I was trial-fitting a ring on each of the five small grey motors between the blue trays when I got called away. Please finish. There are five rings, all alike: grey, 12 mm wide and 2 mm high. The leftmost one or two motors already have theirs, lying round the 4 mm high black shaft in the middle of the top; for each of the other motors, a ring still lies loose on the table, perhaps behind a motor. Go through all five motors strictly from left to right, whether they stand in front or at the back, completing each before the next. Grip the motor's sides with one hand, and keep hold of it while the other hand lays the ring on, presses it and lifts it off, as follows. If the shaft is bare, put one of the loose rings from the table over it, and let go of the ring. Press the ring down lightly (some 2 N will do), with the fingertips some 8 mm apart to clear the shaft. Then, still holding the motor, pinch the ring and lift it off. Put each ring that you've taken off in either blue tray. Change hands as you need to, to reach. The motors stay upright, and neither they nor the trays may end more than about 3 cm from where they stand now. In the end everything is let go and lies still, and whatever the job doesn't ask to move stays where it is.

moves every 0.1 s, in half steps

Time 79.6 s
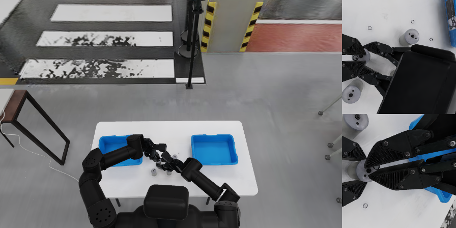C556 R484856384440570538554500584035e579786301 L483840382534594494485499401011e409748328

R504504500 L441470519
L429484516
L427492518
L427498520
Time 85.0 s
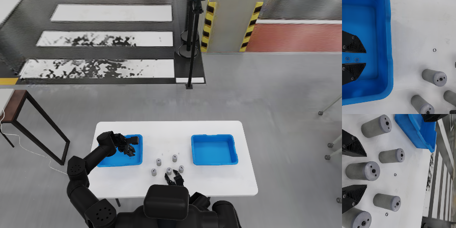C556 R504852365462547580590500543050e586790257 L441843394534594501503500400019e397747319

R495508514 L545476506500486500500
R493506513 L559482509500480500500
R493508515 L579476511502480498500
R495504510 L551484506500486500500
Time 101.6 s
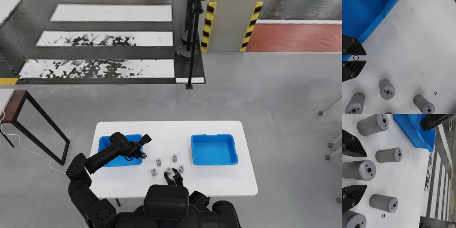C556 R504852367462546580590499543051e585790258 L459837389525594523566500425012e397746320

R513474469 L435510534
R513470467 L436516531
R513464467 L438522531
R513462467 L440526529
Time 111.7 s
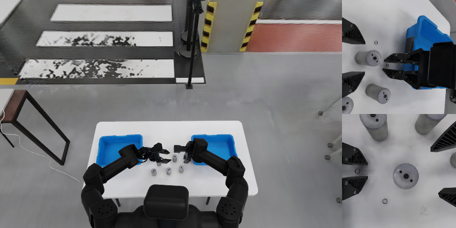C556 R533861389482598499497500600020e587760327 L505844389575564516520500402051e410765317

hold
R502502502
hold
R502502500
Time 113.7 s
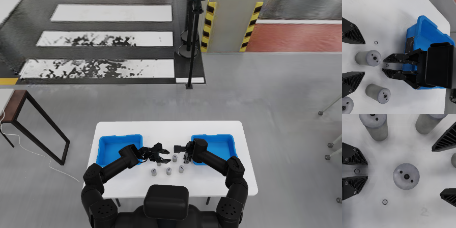C556 R533862389482598499497500600020e586761327 L505845389575564516520501402051e411766317

L533534505
L534536503
L523528506
L519524506
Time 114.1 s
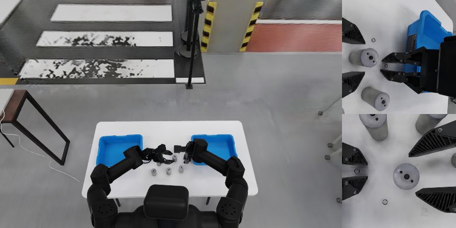C556 R533862389482598499497500600020e586761327 L511851390575564516520500402051e418769318

L518520504
L512516503
L510512503
L510512503
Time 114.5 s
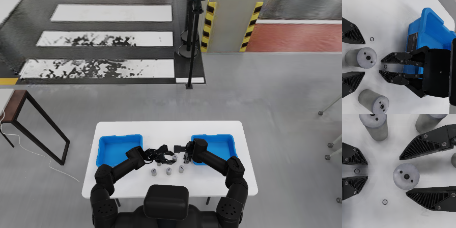C556 R533862389482598499497500600020e586761327 L514854390575564516520500402051e422770319

L510510501
R502500502 L510512501
L510510503
R502500502500500500488 L506506501498500500476
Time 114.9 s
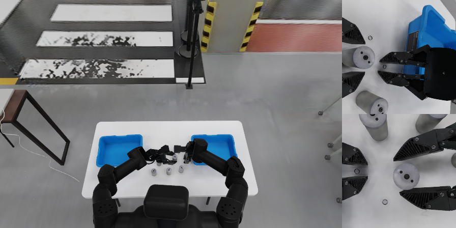C556 R533862389482598499497500600019e586761327 L516856390575564516520500402048e425771320

R502500502500500500488 L500502500498500500476
R502500502500500500491 L500500502500500500482
L502498502500500500493
L502498502500500500493
L502498502500500500493
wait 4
R502472502
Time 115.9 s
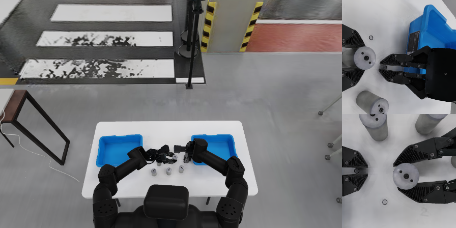C556 R533861389482598499497501600011e587760327 L516857390575565515520499402035e425771320

R502444502
R474420506502508500500
R447416508502516500500
R420424507500514502500
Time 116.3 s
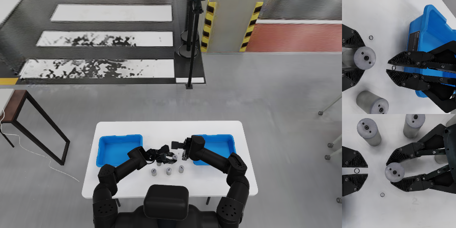C556 R527848389484599501505500600011e587757329 L516857390575565515520499402035e425771320

R416436509500514502500
R436458507500512502500
R456476506500506502500
R474488504500506502500
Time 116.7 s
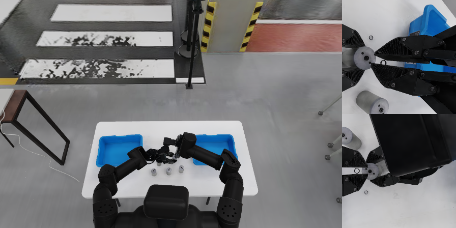C556 R516841390483599502512500599011e579756333 L516857390575565515520499402035e425771320

R478488504
R484496503
R488504501500504500500
R488508503
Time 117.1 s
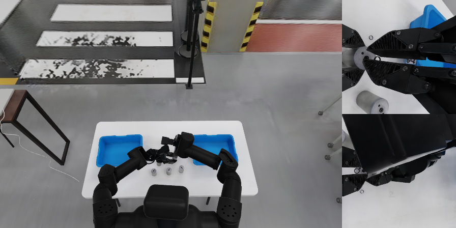C556 R513841391483599503514499599011e576756333 L516857390575565515520499402035e425771320

R492506501
R498506502
R500510502
R498508500
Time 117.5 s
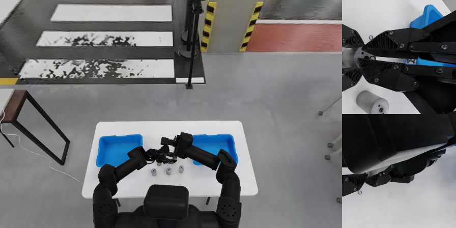C556 R512843391483599503515500599011e575757333 L516857390575565515520499402035e425771320

hold
hold
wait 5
R506500498
R512500497
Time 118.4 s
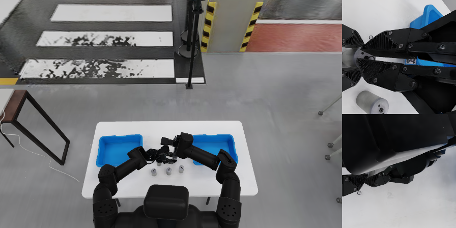C556 R512843391483598503514500599011e575757333 L516857390575565515520499402035e425771320

R518502497
R516502497
R516500495
R510500495
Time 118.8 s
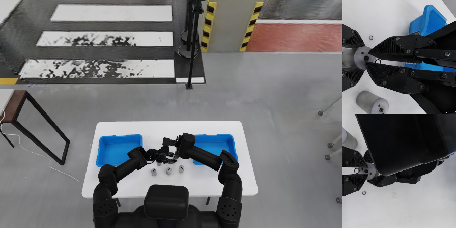C556 R515843390483598503514500599011e578757332 L516857390575565515520499402035e425771320

R506502498
hold
hold
hold
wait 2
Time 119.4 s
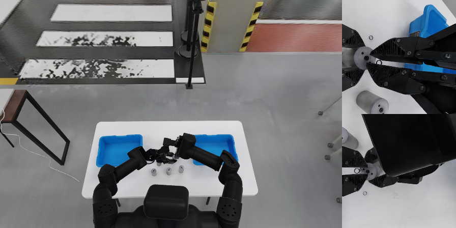C556 R516843390483598503514500599011e578758332 L516857390575565515520499402035e425771320

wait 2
R492500501500502504500
R486498503501502508500
R488498501501500508500
R490498503500500506500
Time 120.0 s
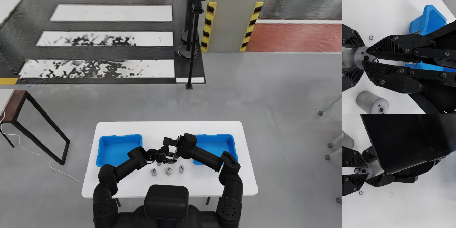C556 R514843390478598503515500599011e579758331 L516857390575565515520499402035e425771320

R486498503501500508500
R488498503500500506500
R494500500
R494500502500500504500
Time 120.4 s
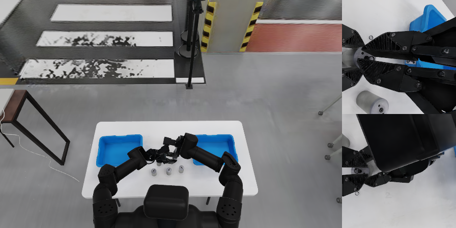C556 R512843391475597504515500599011e579759330 L516857390575565515520499402035e425771320

R494500502
hold
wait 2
R502504500
R504508500
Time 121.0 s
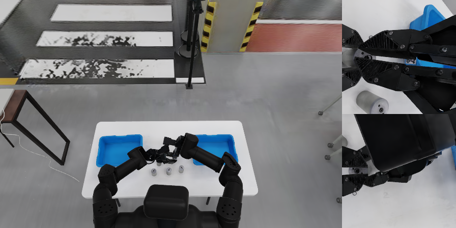C556 R511843391474596504515500599011e579760330 L516857390575565515520499402035e425771320

R504510500
R502508502
R500506502
R498506500
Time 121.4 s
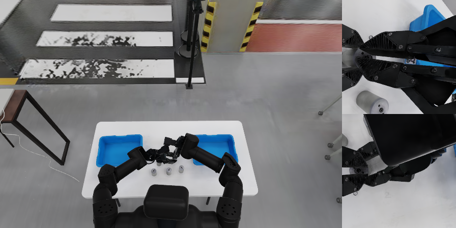C556 R512845391474596504515500599011e580760330 L516857390575565515520499402035e425771320

R498504498
R498504498
R498504498
R498504498
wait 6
R496502498
R496502496
R496502496
R496502496
R494502497
R494502497
R494502497
R496502496
R496502496
R496502496
R496502498
R496502498
R496502496
R496502496
R496502496
R496502496
R496502498
R496502496
R496502496
R496502496
R494502497
R494502495
R494502495
R494502495
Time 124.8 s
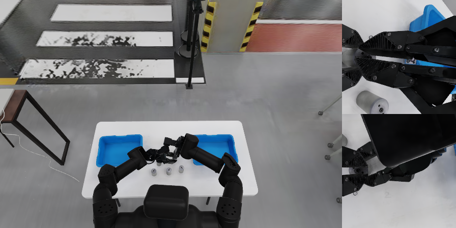C556 R512845391474596504516500599011e579760330 L516857390575565515520499402035e425771320

R494502495
R494502495
R494502497
R496502496
R496502496
R494502497
R494502497
R494502497
R494502497
R494502497
R494502497
R494502497
R498500498
R500498500
R500496500
R500494498
R500492500
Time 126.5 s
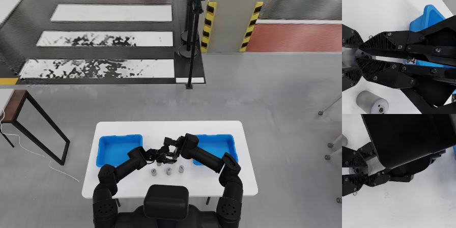C556 R512844391473596504515500599011e580760330 L516857390575565515520499402035e425771320

R498492498
R498492498
R498490498
R500492500
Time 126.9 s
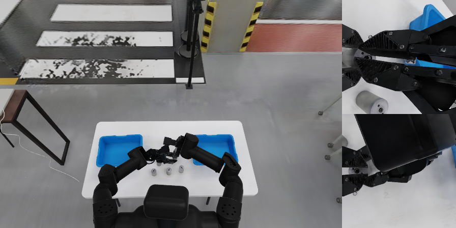C556 R511843391474596504515500599011e580760330 L516857390575565515520499402035e426771320

R500496500
hold
R502500500
R500502500
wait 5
R500504498
R500508498
R500510500
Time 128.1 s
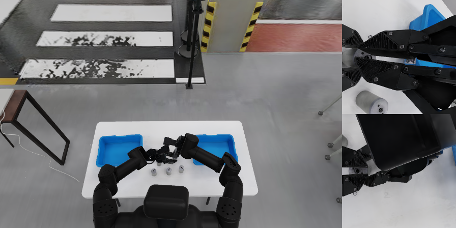C556 R512844391474596504515500599011e580760330 L516856390575565515520499402035e426771320

R500510500
R500508500
R500506500
R500504500
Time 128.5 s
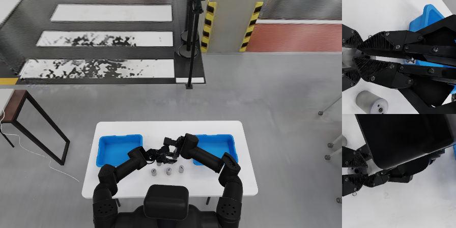C556 R511845391474596504515500599011e579760330 L516856390575565515520499402035e426771320

R500504500
R500504500
hold
hold
hold
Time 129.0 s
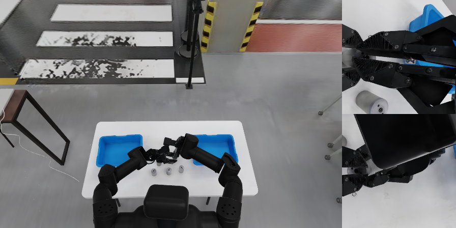C556 R511845391474596504515500599011e579760330 L516856390575565515520499402035e426771320

R500502500502500498509
R500500498502500498509
R502496498500500500506
R502494500
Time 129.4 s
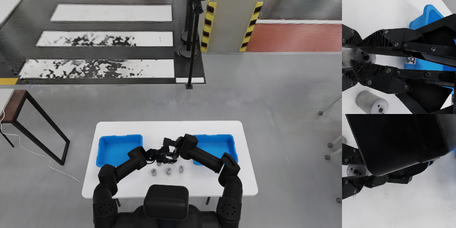C556 R511845391474597504515500599018e579760330 L516857390575565515520500402035e425771320

R504492502
R502488502
R502488502
R502490502
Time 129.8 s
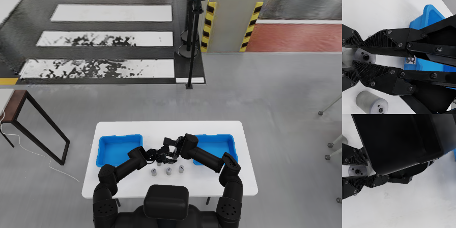C556 R511844391474597504515500599018e580760330 L516857390575565515520500402035e425771320

R502494502500500500491
R502496502500500500491
R502500502500502500494
R502504502
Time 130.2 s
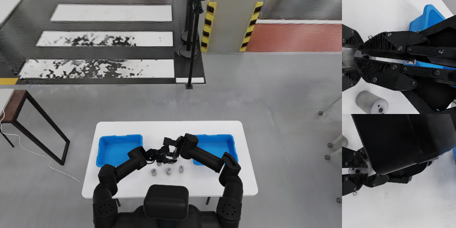C556 R512844391474597504515500599010e580760330 L516857390575565515520500402035e425771320

R502506502
R500504500
R500504500
hold
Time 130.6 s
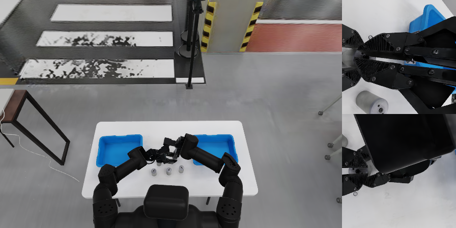C556 R512845391474597504515500599010e579760330 L516857390575565515520500402035e425771320

R500502500
R500502500
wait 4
R500498502
R500494502
R500494500500500500510
R500494500500500500510
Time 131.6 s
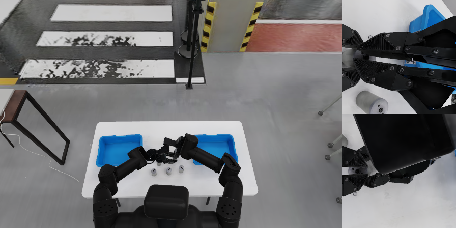C556 R512845391474597504515500599014e579760330 L516857390575565515520500402035e425771320

R500498502500500500507
R502502502
R502504502
R500504500
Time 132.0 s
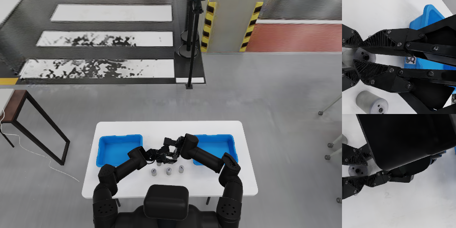C556 R512845391474597504515500599018e579760330 L516857390575565515520499402035e425771320

hold
hold
hold
hold
R500500500500500500489
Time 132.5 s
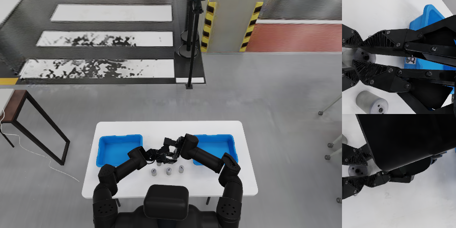C556 R512845391474597504515500599017e579760330 L516857390575565515520499402035e425771320

R500500500500500500490
R500500502500500500493
hold
hold
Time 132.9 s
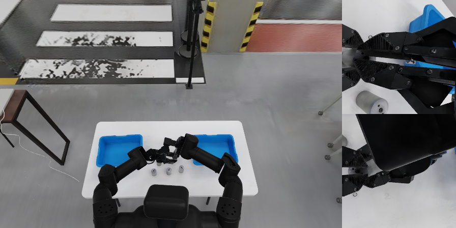C556 R512845391474596504515500599012e580760330 L516857390575565515520499402035e425771320

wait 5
R510474501
R520448502
R545448506
R561464511
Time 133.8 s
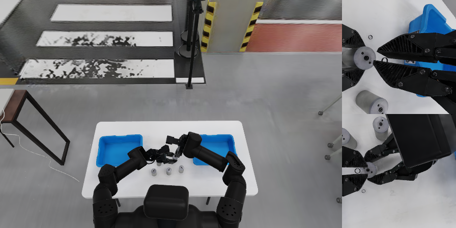C556 R518838391474597503515500599012e585757329 L516856390575564515520499402035e425771320

R569476508
R567482508
R571488508
R573494506
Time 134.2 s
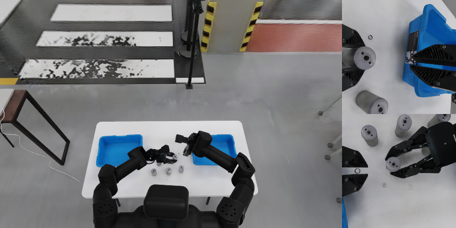C556 R532836392474597504515500599012e595754326 L516856390575564515520499402035e425771320

R571500506 L498500500500500500517
R571506504 L498500500500500500517
R571512504 L500502498500500500514
R569520504 L500502498500500500506
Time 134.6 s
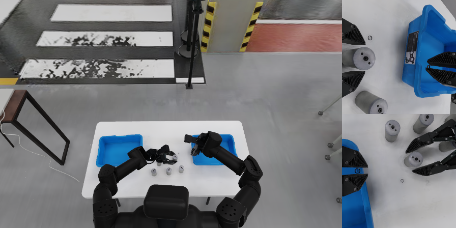C556 R546838393474596504514500599012e602752322 L516856391575564515520500402049e425771320

R569526506
R569530504
R558542503 L483482493
R548556504 L467460491
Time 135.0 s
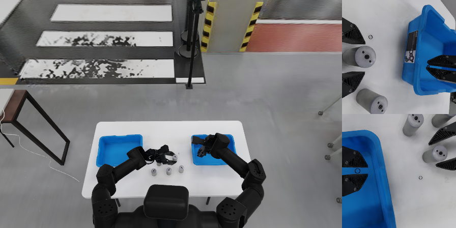C556 R557846394474596504515500599012e605753319 L514854390575564515520499402050e422770319

R538552503 L465456495
R522550500 L481458488502488498500
R508552501e480530496 L488460475502476496500
R502546498e480528498 L502472456501470494500
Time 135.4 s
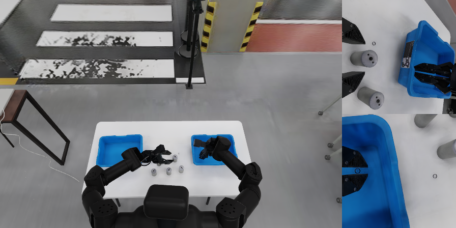C556 R561856394474597504515500599012e602757318 L509845388573563527534501406051e410768314

R500534498 L516484451501466492500
R504514504502500500508 L526492446501466492500
R502502502502500500508 L522496450501464492500
R502498500500500500506 L526494450501464492500
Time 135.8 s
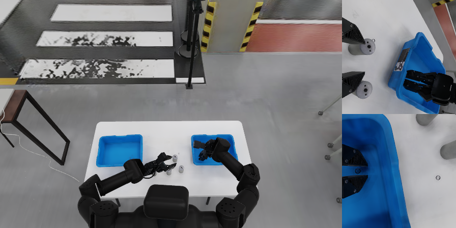C556 R561859394474596504515500599017e601759318 L512843380566558548558501419050e406774304

L524498448501464494500
R504498502 L526498448501466494500e523550436
R502498502 L528500450503466494500e533552433
L526504452503464494500
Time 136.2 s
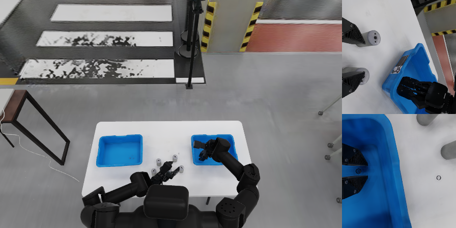C556 R561860394474596504515500599018e601759318 L516842372552554566578502437050e410783292

L528504450503464494500
L526504454503466494500
R500498502 L525508458502472496500
R500498502 L517512464500478498500
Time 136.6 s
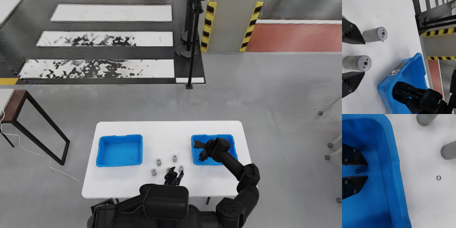C556 R561860394474596504515500599018e601759318 L520842365537550579591501458050e420790282

L514510473502482498500
L512510477502486498500
L510512479500488500500
L508510481500488500500
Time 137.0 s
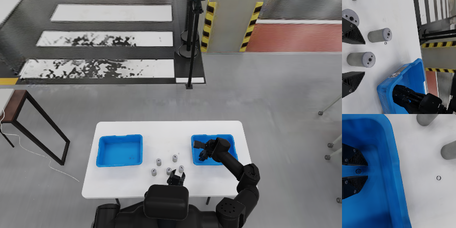C556 R561859394474596504515500599018e601759318 L522843362528548583595500468051e426793278

L509508485500492500500
L507512485500492500500
L505514490502490500500
L507514487500494500500
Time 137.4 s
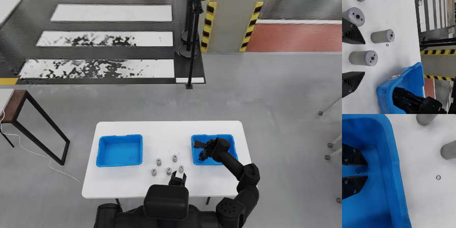C556 R561859394474596504515500599018e601759318 L523844360523547586597500475051e430794275

L503510492
L502504496
L502502496
L502502496
L502502496
L502502496
L502502496
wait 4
R500470500 L506516522
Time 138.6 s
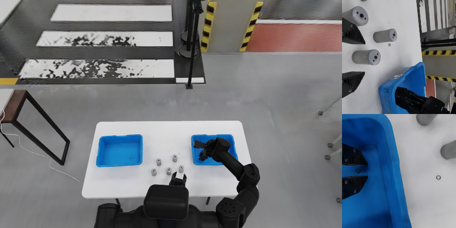C556 R561859394474597504515500599018e601759318 L523846360522547585597500475051e431794275

R500440500 L510532543
R498446504 L503524542
R482450505502494504500 L499518534
R470446502500492504500 L504518530
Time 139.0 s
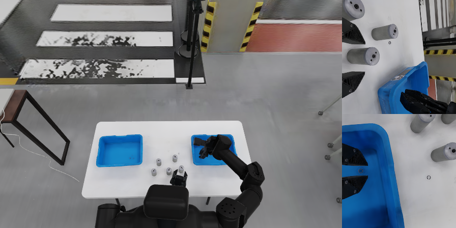C556 R559848394473596503513500599018e604755318 L525851366522547585597500474051e436795278

R465434509500492504500 L503520536
R449454514500494504500 L502516530
R435476517502494504500 L500512522
R425486514500492504500 L501510518
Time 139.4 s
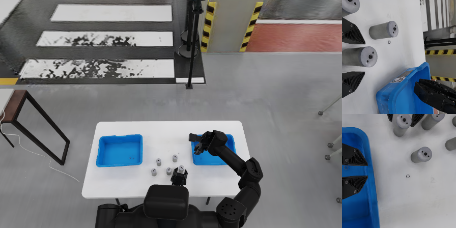C556 R548839397470595503508500600018e601754322 L526854370522547585597500474051e439795280

R460494507 L499506514e504496520
R461506509500496502500 L499500510500498498476e498496520
R447518510500496502500 L499498506502500500476
R427520512500492502500 L498500502502500500482
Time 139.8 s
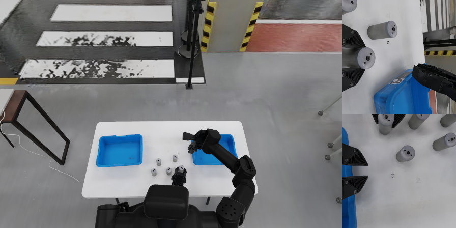C556 R537840400469595502505500600018e594755326 L526854372522547586597500475035e439794283

R459512509 L500500500500500500493
R463520509500496502500e463518509 L500500502500500500493
R451530512500494502500e447522512 L500500502500500500493
R434536505498492504500 Le495496514
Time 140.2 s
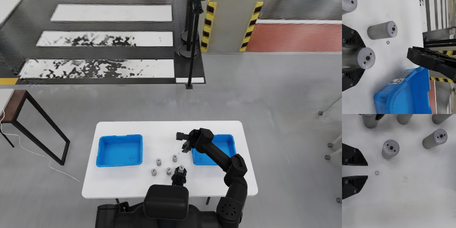C556 R527844402467594501500499600018e585758329 L526854372522547586597499476035e439794283

R464524505 Le495496516
R482528505498498500500
R482532505500498502500
R480532502
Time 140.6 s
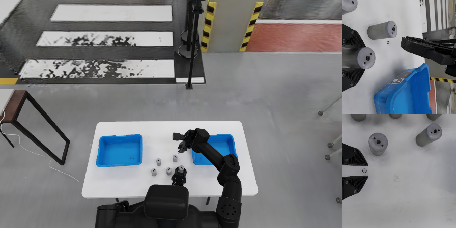C556 R521849404466594500499499600018e577760331 L526854372522547586597500476035e438794284

R488526499500498500500
R494522499
R500522498
R504522498 Le495496514
